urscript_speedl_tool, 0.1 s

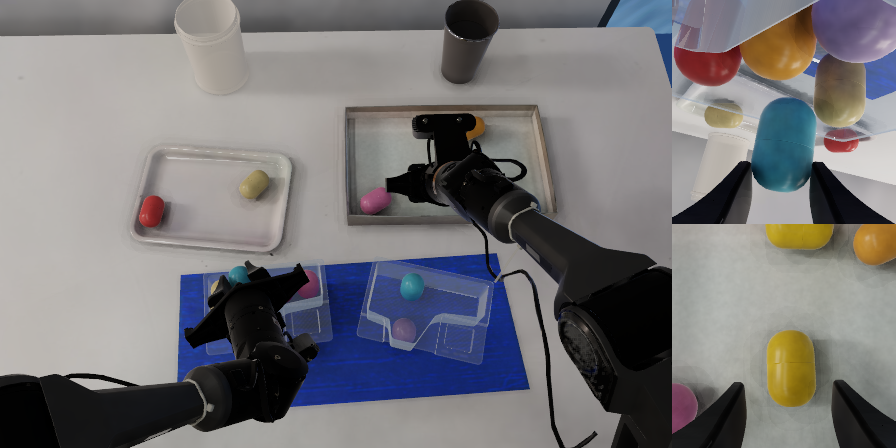R 141 794 441, -3 86 50, 100 1 4, 45. L -137 755 271, -29 62 73, -87 14 -47, 31. Camera 855, -1 91 42, 100 1 0

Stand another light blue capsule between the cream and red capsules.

speedl(in_tool([-0.033, -0.005, 0.054, 0.00, 0.00, 0.00]), a=5) # right
rq_move(137) # right
speedl(in_tool([0.056, 0.008, 0.046, 0.00, 0.00, 0.00]), a=5) # left
rq_move(187) # left
